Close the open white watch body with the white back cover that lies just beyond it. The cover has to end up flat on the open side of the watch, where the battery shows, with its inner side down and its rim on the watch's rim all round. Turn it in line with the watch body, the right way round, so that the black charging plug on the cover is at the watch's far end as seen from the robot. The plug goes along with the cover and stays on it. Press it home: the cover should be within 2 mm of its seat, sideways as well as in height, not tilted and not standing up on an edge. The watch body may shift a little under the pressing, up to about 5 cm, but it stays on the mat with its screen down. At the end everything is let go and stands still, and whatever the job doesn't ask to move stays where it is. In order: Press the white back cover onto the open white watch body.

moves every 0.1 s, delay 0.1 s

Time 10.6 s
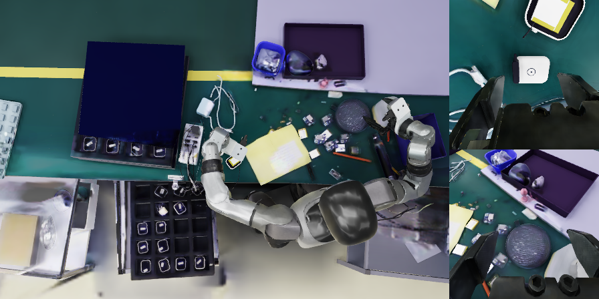C580 R615812337446559560576504564082e641805276 L496847311499600500451500413061e495791268

L500510497
L500508496
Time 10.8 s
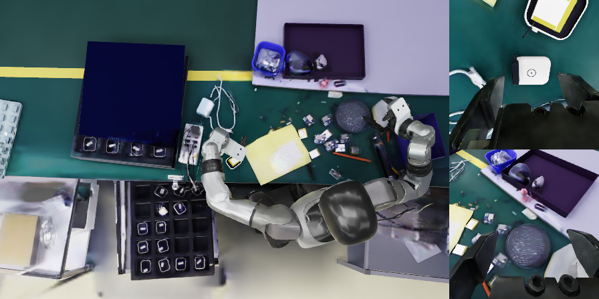C580 R615812337446559560576504564082e641805276 L496848311499600500450500413061e496791268

L500508496
L500509497
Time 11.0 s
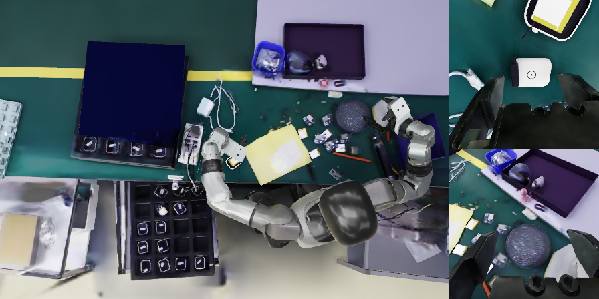C580 R615812337446559560576504564082e641805276 L496849311499600500450500413061e496792268

L500507497
L500505497
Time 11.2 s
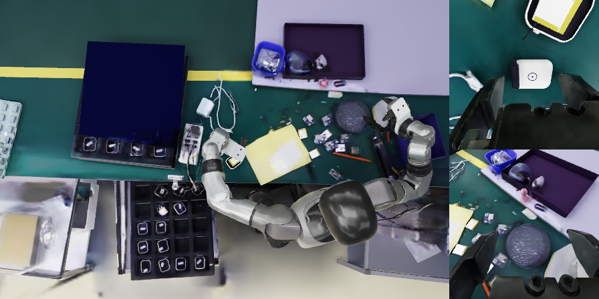C580 R615812337446559560576504564082e641805276 L496850311500600500450500413061e496792268

L500504496
L500504496
